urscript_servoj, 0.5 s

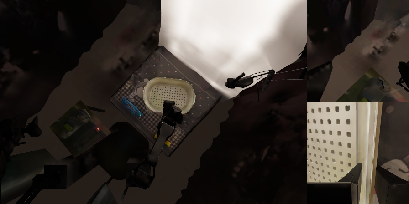R joints -31 107 65 -22 -10 70, 379 -438 25, 46 -6 -89, -88 13 -46, 12. L joints 0 69 73 -44 1 1, 347 244 272, 76 -2 -65, -2 -100 0, 86. Camera 308 -357 1119, 12 0 -99, -3 -100 0
servoj([-0.5359, 1.8690, 1.1359, -0.3907, -0.1776, 1.2227]) # right
rq_move(219) # right
servoj([-0.0053, 1.1967, 1.2657, -0.7752, 0.0165, 0.0094]) # left
rq_move(0) # left

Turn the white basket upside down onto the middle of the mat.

servoj([-0.5351, 1.8673, 1.1386, -0.3919, -0.1776, 1.2266]) # right
rq_move(255) # right
